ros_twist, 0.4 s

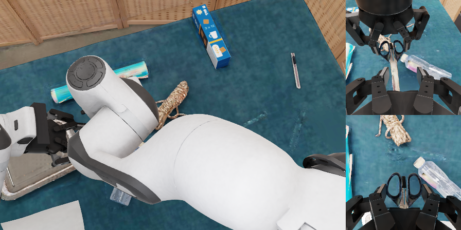R 468 80 148, 3 -2 -100, -99 -16 -3, 60. L 440 164 180, -1 -72 -69, -100 0 1, 48. Camera 169 3 995, 33 -8 -94, -23 -97 0

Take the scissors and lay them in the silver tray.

right_twist: {linear: {x: -0.008, y: 0.002, z: 0.005}, angular: {x: 0.00, y: 0.00, z: -0.17}}
right_gripper: {position: 0.020}
left_twist: {linear: {x: 0.000, y: -0.017, z: -0.015}, angular: {x: 0.00, y: 0.00, z: 0.00}}
left_gripper: {position: 0.049}
